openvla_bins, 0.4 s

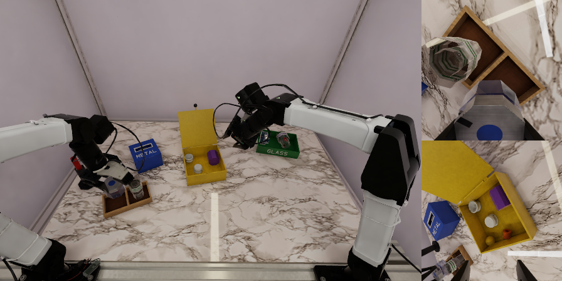R 69 1 702, -45 36 82, 77 62 15, 46. L -332 142 661, 11 74 67, -33 66 -67, 58. Camera 643, 2 -76 -65

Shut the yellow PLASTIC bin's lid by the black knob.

110 111 144 181 136 111 121 128 129 128 127 128 128 46
